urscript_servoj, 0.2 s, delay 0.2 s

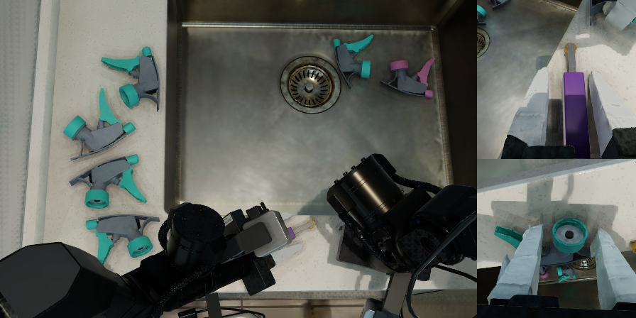R joints 30 81 -39 26 -12 -128, 205 -250 230, 6 -1 -100, 41 91 1, 47. L joints -59 129 -59 -50 -6 24, 245 -152 219, 22 -86 -47, -97 -25 0, 36. Camera 149 -25 1063, 24 -10 -97, -19 -98 5
servoj([0.5246, 1.4147, -0.6783, 0.4565, -0.2034, -2.2401]) # right
rq_move(137) # right
servoj([-1.0360, 2.2594, -1.0249, -0.8708, -0.1037, 0.4161]) # left
rq_move(163) # left

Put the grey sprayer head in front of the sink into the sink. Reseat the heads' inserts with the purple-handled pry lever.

servoj([0.5214, 1.4250, -0.6697, 0.4478, -0.1987, -2.2386]) # right
rq_move(216) # right
servoj([-1.0318, 2.2655, -1.0214, -0.8778, -0.1087, 0.4163]) # left
rq_move(250) # left
